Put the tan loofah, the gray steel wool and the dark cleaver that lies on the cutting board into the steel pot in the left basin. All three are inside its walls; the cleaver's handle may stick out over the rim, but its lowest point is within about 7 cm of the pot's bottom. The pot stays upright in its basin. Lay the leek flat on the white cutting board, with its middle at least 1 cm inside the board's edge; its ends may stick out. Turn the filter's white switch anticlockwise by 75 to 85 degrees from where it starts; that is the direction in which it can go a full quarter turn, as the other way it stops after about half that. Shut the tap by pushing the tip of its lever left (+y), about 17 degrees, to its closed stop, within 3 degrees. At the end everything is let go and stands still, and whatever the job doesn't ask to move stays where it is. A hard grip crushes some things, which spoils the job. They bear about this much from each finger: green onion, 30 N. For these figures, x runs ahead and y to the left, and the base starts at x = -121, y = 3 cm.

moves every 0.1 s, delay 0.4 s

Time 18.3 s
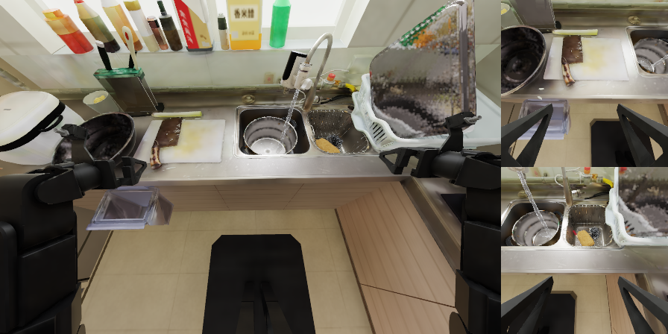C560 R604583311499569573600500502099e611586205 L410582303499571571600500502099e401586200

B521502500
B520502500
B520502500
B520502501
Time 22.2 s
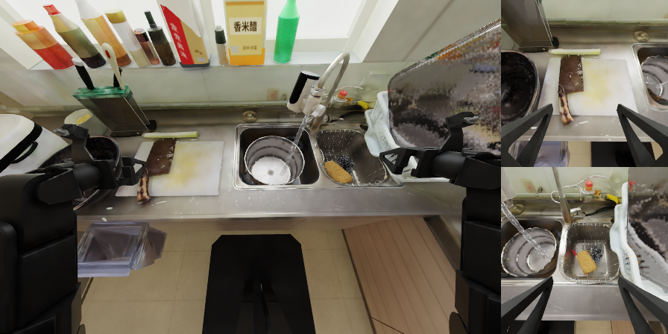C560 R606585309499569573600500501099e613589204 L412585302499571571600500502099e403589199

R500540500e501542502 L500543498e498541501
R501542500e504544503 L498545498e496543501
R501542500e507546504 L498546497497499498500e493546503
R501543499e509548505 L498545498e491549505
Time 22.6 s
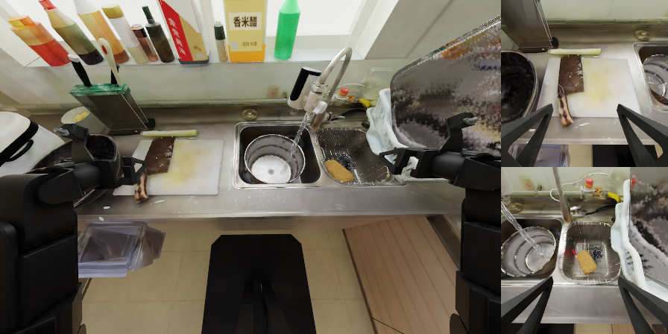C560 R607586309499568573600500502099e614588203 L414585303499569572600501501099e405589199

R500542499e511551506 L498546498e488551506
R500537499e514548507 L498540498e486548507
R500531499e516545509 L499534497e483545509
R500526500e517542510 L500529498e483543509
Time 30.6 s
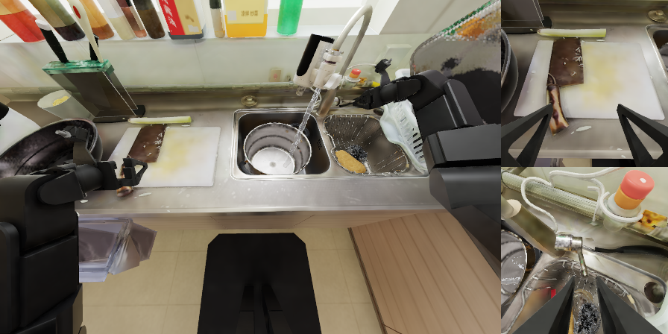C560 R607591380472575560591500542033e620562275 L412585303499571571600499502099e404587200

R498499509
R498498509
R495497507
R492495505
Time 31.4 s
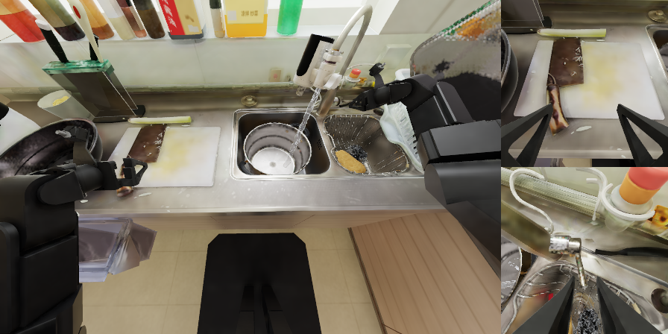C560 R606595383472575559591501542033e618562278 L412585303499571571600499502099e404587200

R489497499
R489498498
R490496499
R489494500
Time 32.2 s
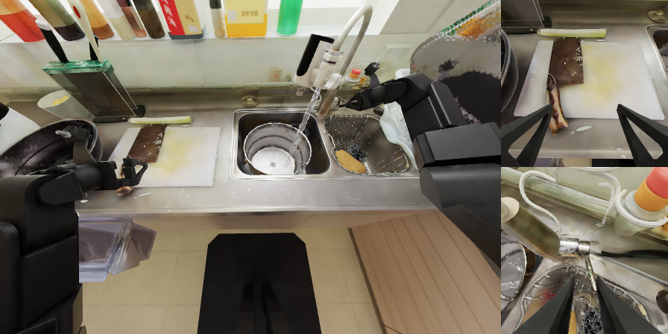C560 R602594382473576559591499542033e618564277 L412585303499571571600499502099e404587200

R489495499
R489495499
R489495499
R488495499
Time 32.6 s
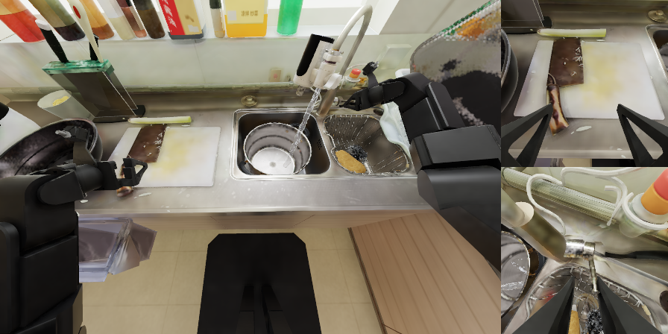C560 R600594382473576559591499542033e617565276 L412585303499571571600499502099e404587200

R486495499
R500500500500500500500
R500500500
hold
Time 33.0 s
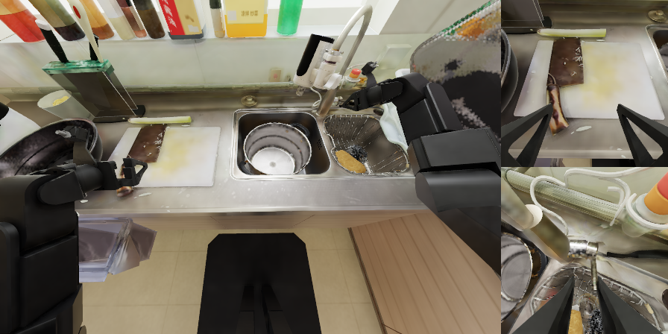C560 R598593381474576560591499541034e617566275 L412585303499571571600499502099e404587200

hold
hold
R503493497
R507489494
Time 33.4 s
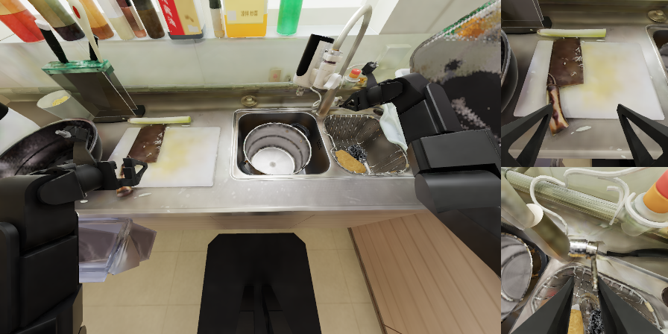C560 R598593381474576560592499540034e617567275 L412585303499571571600499502099e404587200

R510479487
R512470481
R512479472499500498540
R511493466494500496540
R509516455488498493540
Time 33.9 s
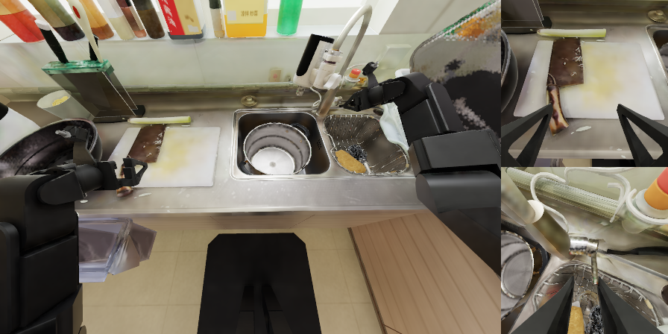C560 R599593379474577558591500541035e618567274 L412585303499571571600499502099e404587200

R508528448484497492533
R508533446483497492522e522490469
R507532447483497491510e524483472
R509528452484496490500
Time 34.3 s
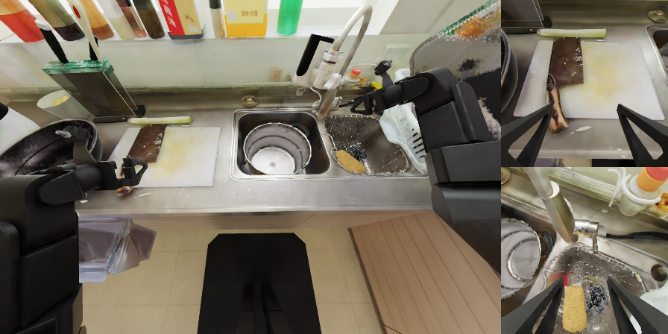C560 R603590366476583551591500542072e623567266 L412585303499571571600499502099e404587200

R503525461487497493500
R500518473491498496500e512485491
R498513480494498497500e513480495
R506503488497499496500
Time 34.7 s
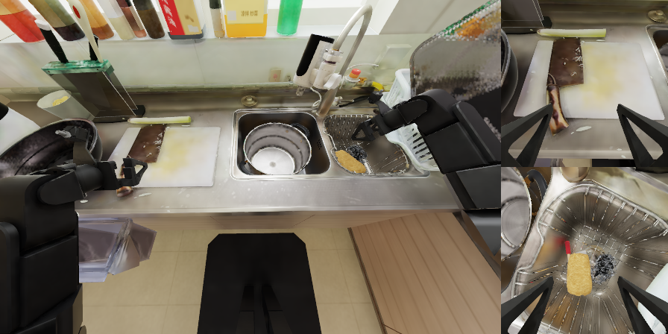C560 R607603345486595528589500545098e630564255 L413585304499571571600499502099e404587200

R502497498
R497497501
R497498501
R497498501
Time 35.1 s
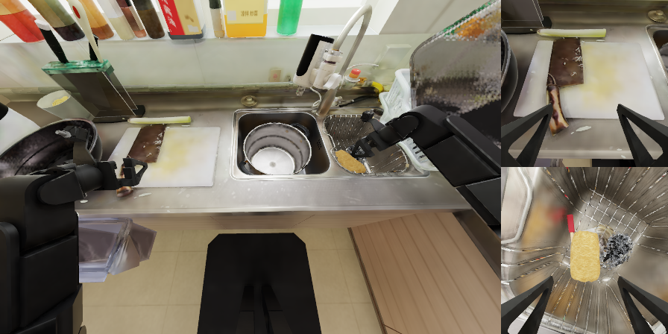C560 R608611335491598515588501547098e634560252 L412585303499571571600499502099e404587200

R497498501
R498498501
R499499501
hold
hold
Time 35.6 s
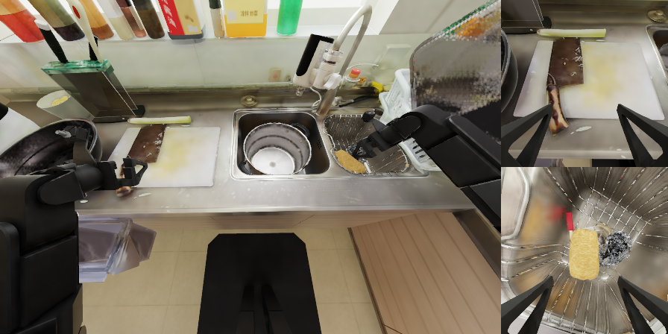C560 R608610334492599515588500547098e635559251 L412585303499571571600499502099e404587200

hold
R500507500
R501515500500499500500
R502528499e499499505
R505541497497500499500e498501507
R505542496496500498500
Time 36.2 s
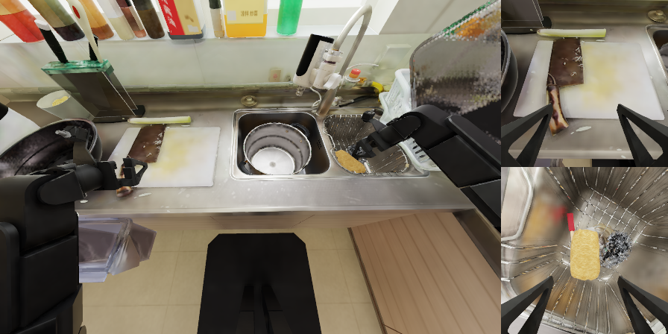C560 R608610334491598516588500547098e635559251 L412585303499571571600499502099e404587200

R507534502
R501532503
R499533502
R501527501
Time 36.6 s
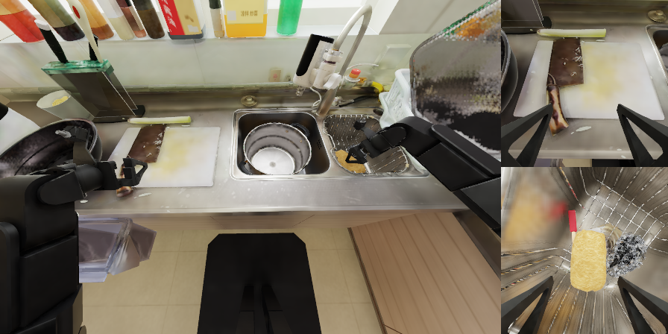C560 R607620334490598515587501549098e634559252 L412585303499571571600499502099e404587200

R502521500
R502511501499500499495
R502506501499500499495
R501503502500500499490
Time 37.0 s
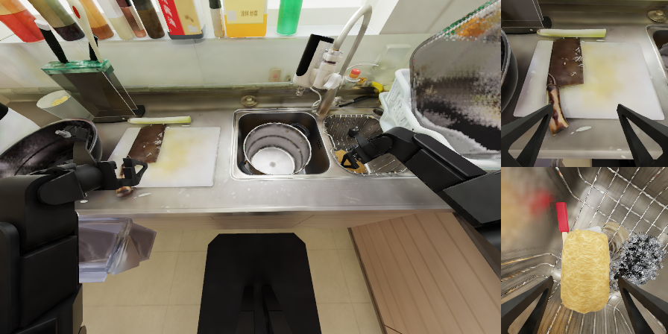C560 R607630335491598516588501548098e632562254 L412585303499571571600499502099e404587200

R501502502500500499490
R501502502500500499490
R501502502500500499490
R500502502500500500490
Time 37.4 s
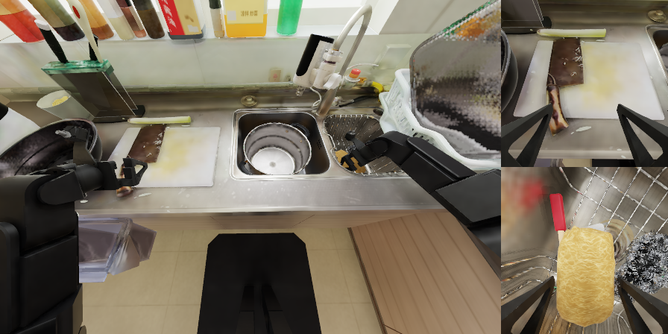C560 R608635334491599514588501548093e631564255 L412585303499571571600499502099e404587200

R500501502500500500490
R500501501500500500490
R500501500500500500490
R501501500500500500495
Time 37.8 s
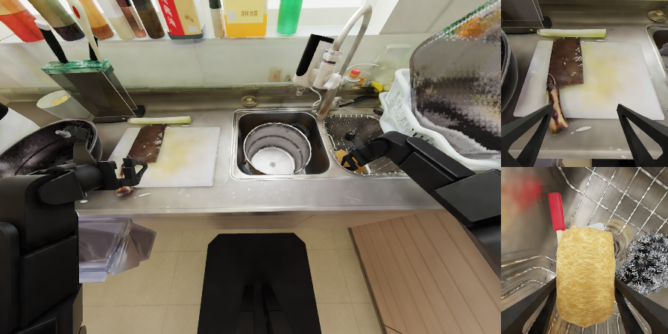C560 R608635334492599514588500548078e630564255 L412585303499571571600499502099e404587200

R500501500500500500495
R500493500500500500495
R500485500500500500505
R499466500
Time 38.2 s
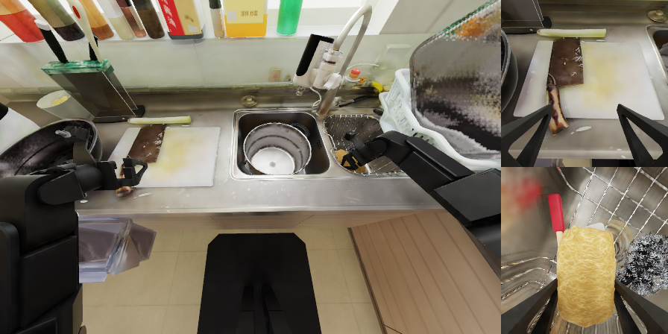C560 R608635335491599514588501548074e630564255 L412585303499571571600499502099e404587200

R498450502
R499439503507500502500
R495438502511500504500
R491448496511498504500e519473482
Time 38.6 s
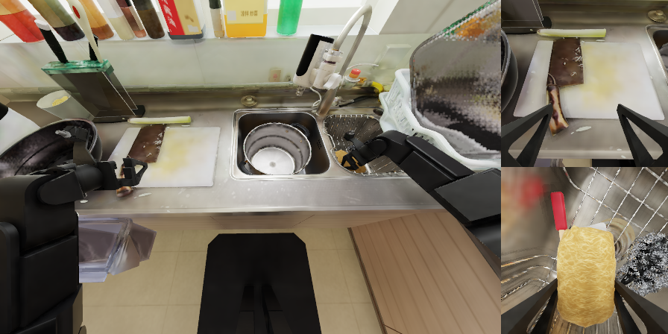C560 R607633333492599512587502549074e631563255 L412585303499571571600499502099e404587200

R491462490508498503500e517474483
R495477487504498501500
R492485490502498502500
R494494492
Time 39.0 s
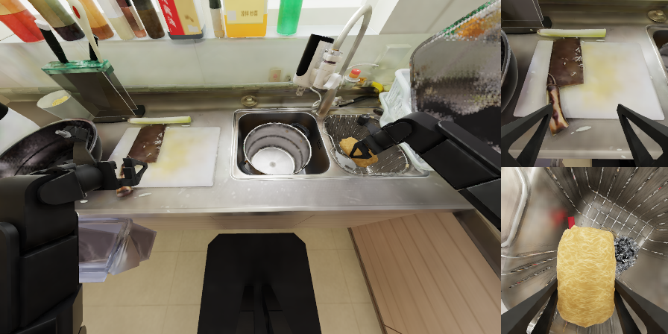C560 R606615335489598518588501547074e635558252 L412585303499571571600499502099e404587200

R499495496
R502497496
R502498496
R501498496
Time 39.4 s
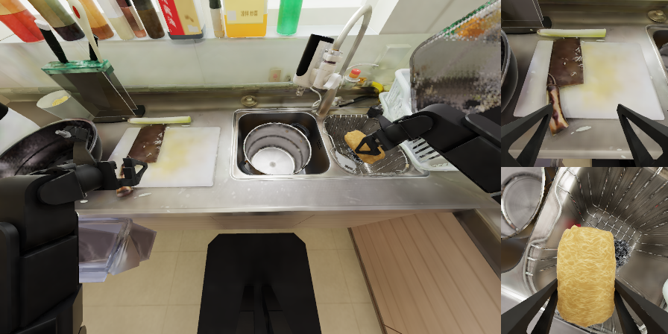C560 R603604333485595526587501549074e640550248 L412585304499571571600499502099e404587200

R501498496
R501499497
hold
hold
hold
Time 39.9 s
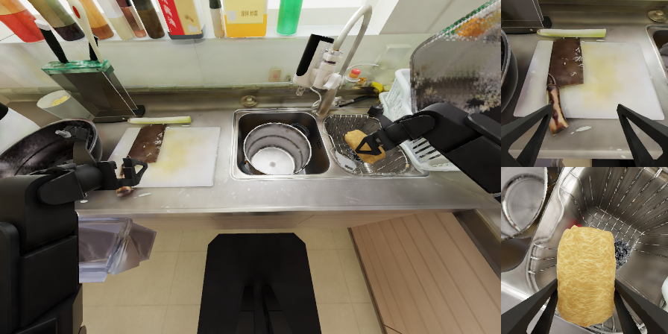C560 R603603333485595526587501549074e640550247 L412585304499571571600499502099e404587200

hold
hold
hold
R490499498501501500500
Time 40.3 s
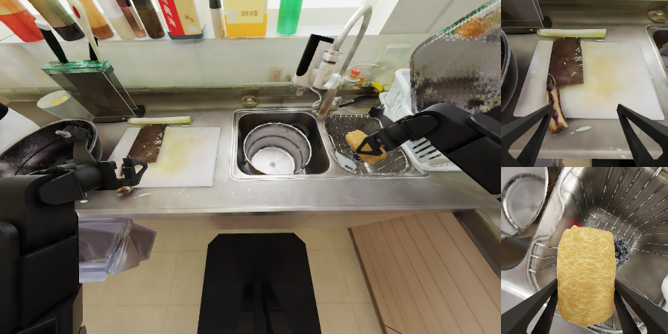C560 R603603332485595526587501549074e640550247 L412585303499571571600499502099e404587200

R481498496501502499500
R458496491501501499500
R443494490501502499500
R423497491501499501500e482524526
R418500494501498501500e477524536
R420496501502498499500
R420494506502498501500
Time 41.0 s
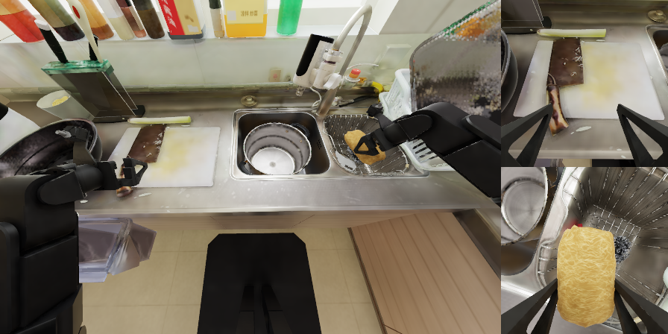C560 R600601330490596527591498542074e640551246 L412585304499571571600499502099e404587200

R418498505501497502500e458522552
R423498506501498501500e461500562
R427499508502498499500
R428502511502498498500
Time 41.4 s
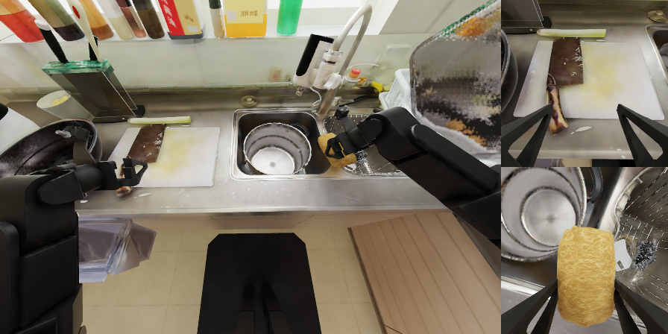C560 R571601327493596527593497537074e629562260 L412585303499571571600499502099e404587200

R434520514497499499500e447498551
R448531524496499498500
R470546533494502497500
R480557535492502497500
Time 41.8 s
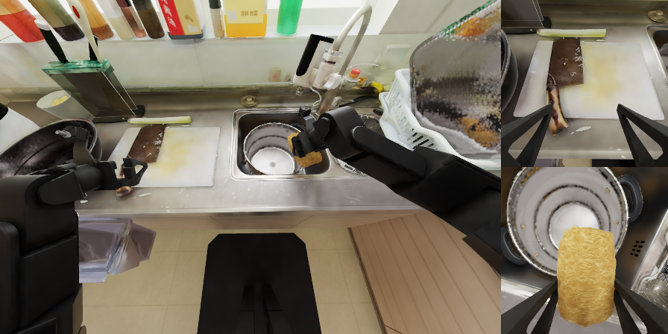C560 R542601328491596527594499535074e613566279 L412585303499571571600499502099e404587200

R490560532493503496500e468505514
R496561525494504497500e471505511
R501558519497501495500
R501555517499501497500
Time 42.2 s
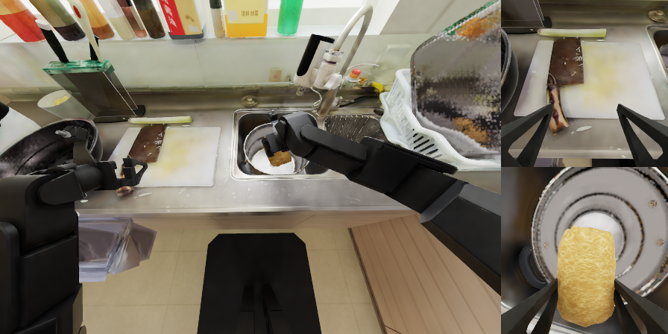C560 R524611334490597522593502537074e597568291 L412585303499571571600499502099e404587200

R500553509498501498500
R503554501497502497500
R503539502498502497500
R501527502
